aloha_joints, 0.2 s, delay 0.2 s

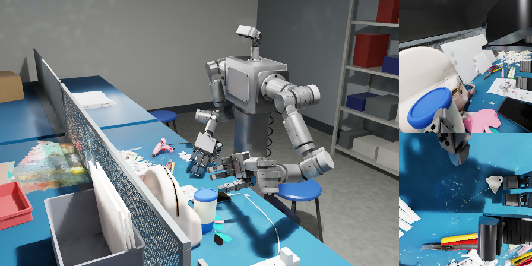R joints -101 102 -156 102 155 39 -15, 289 31 35, 7 -22 -97, -88 -47 4, 74, tips -59 -52 145, -82 -138 145, -57 -156 143, -5 -90 65. L joints -83 -47 -129 90 -112 -124 -11, 374 426 168, 94 2 -34, 2 -100 1, 129, tips -62 47 147, -95 192 126, -73 218 119, -11 105 32. Camera 904 1675 855, -32 -88 -34, -94 34 0
[-1.440, -0.823, -2.244, 1.579, -1.959, -2.164, -0.199, 1.00, -0.062, 0.047, 0.147, -0.095, 0.192, 0.126, -0.073, 0.218, 0.119, -0.011, 0.105, 0.032, -1.760, 1.778, -2.722, 1.782, 2.713, 0.672, -0.267, 0.60, -0.059, -0.052, 0.145, -0.082, -0.138, 0.145, -0.057, -0.156, 0.143, -0.005, -0.090, 0.065]

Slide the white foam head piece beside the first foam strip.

[-1.440, -0.823, -2.244, 1.579, -1.959, -2.164, -0.199, 1.00, -0.062, 0.047, 0.147, -0.095, 0.192, 0.126, -0.074, 0.219, 0.119, -0.011, 0.105, 0.032, -1.768, 1.696, -2.719, 1.868, 2.750, 0.689, -0.271, 0.60, -0.059, -0.052, 0.145, -0.082, -0.138, 0.145, -0.057, -0.155, 0.143, -0.005, -0.090, 0.065]
